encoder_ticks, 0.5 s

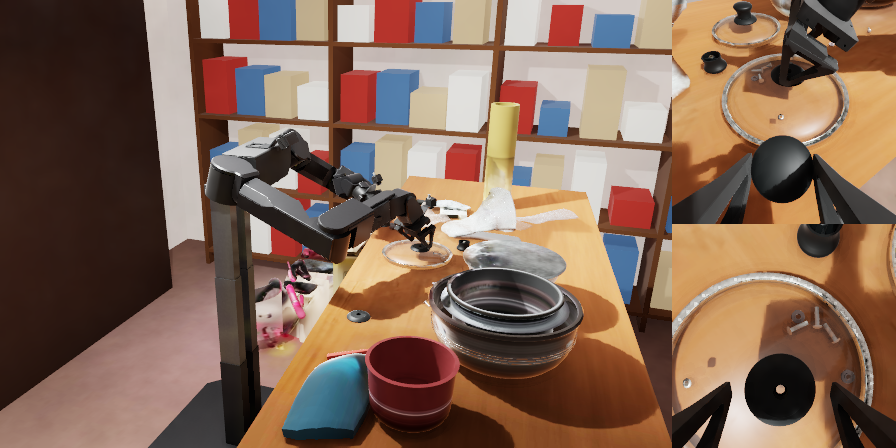R joints -74 14 78 -86 -72 -14 68, 622 63 56, 27 38 -88, 82 -57 1, 76. L joints 31 -53 -51 141 46 41 -51, 477 153 89, 75 -43 -50, -49 -87 0, 46. Torso joints 20. Base. Camera 947 -1691 758, -31 89 -34, 95 32 0
1211,2212,2937,1072,1233,1894,2826,76,2400,1447,1470,3653,2568,2509,1467,46,20,0,0,2048

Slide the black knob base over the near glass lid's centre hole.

1216,2212,2937,1072,1237,1896,2826,75,2400,1447,1470,3652,2568,2509,1467,39,20,0,0,2048
